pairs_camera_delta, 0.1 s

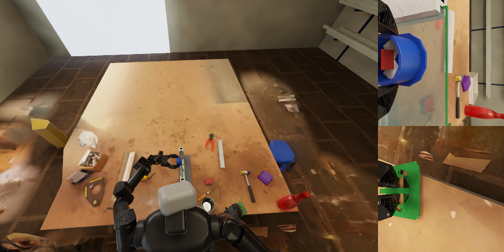R 391 646 1129, 46 39 80, -40 -72 58, 8. L -84 317 1288, 94 14 31, 9 79 -61, 70. Camera 1307, -1 -63 -78

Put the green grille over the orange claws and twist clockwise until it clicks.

R: position x=+0 y=-5 z=-7 rotation rx=-0.1 ry=+0.0 rz=+0.0 grip=-8 | L: position x=+0 y=+0 z=+0 rotation rx=+0.0 ry=+0.1 rz=+0.0 grip=-13
